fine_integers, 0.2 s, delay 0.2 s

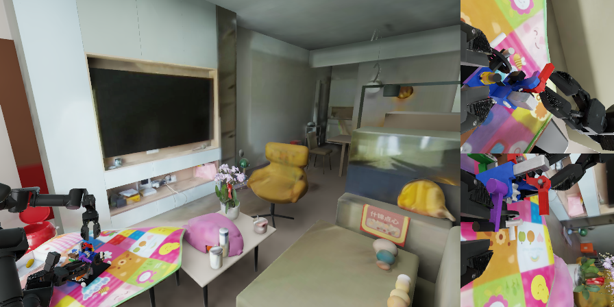R 318 -115 163, 94 11 -33, 8 -99 -12, 27. L 440 4 214, -46 -55 -69, -76 64 -1, 25. Camera -243 -1218 1021, 89 39 -24, 41 -91 0
31786,-11512,16328,-24518,110,-17280,2747,44037,426,21401,10001,-21590,4340,2549

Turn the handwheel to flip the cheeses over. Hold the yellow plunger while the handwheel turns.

30302,-11673,16875,-24500,103,-17269,2783,44038,422,21395,10023,-21569,4359,2452
